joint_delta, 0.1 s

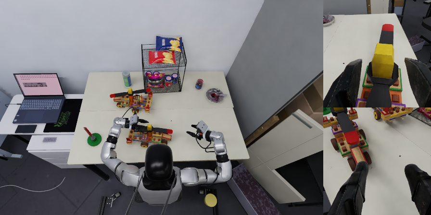R joints -12 -71 -23 -16 52 48 58, 282 -190 214, 50 73 -46, 82 -57 0, 41. L joints -53 57 -29 16 -51 13 -79, 309 78 200, 0 -97 -25, -100 0 0, 50. Camera -157 8 1169, 53 -2 -85, -1 -100 2

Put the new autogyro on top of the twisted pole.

R500500500500500500500501 L500485488478507509529499
